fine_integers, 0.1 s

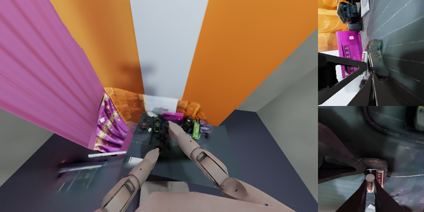R 564 -39 51, -1 -1 -100, 100 6 -1, 12. L 540 -16 36, 80 -50 -35, -29 18 -94, 2. Base. Camera 159 61 994, 66 0 -75, 0 -100 0
56375,-3906,5057,21515,22873,-205,1233,54049,-1615,3558,-10700,19267,-13433,178,0,0,0

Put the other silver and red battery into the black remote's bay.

56457,-3809,4841,21496,22908,-161,534,53559,-1203,2572,-10857,19550,-13158,292,-1,-1,-4
